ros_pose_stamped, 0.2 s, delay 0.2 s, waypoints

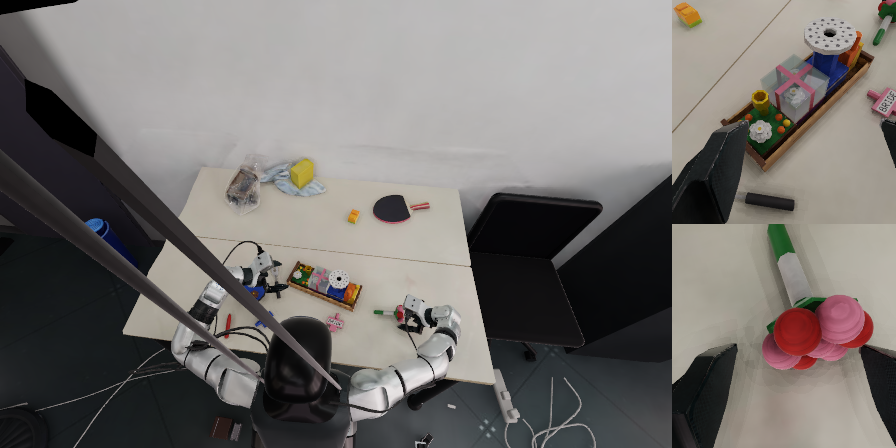R 284 -278 31, 23 60 -77, 94 -35 1, 68. L 323 122 173, 39 -77 -50, -89 -45 0, 77. Camera -119 -57 1012, 62 3 -79, 8 -100 3
right_pose: {position: {x: 0.2842, y: -0.2779, z: 0.0315}, orientation: {x: -0.772, y: -0.538, z: -0.280, w: 0.190}}
right_gripper: {position: 0.0680}
left_pose: {position: {x: 0.3234, y: 0.1215, z: 0.1734}, orientation: {x: 0.740, y: -0.453, z: 0.424, w: 0.261}}
left_gripper: {position: 0.0769}

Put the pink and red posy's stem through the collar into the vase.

right_pose: {position: {x: 0.2844, y: -0.2784, z: 0.0328}, orientation: {x: -0.774, y: -0.534, z: -0.282, w: 0.192}}
right_gripper: {position: 0.0688}
left_pose: {position: {x: 0.3227, y: 0.1215, z: 0.1741}, orientation: {x: 0.740, y: -0.456, z: 0.422, w: 0.258}}
left_gripper: {position: 0.0761}
